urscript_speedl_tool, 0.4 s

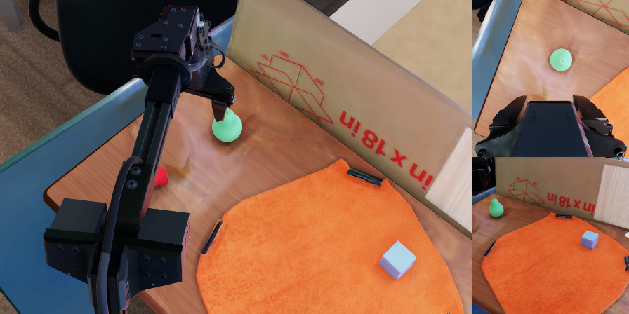R -47 695 500, 5 99 10, 94 -1 -33, 51. Camera 818, 0 85 52, 100 0 0

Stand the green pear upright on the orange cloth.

speedl(in_tool([0.048, 0.022, 0.038, 0.02, -0.01, -0.14]), a=5)
rq_move(0)
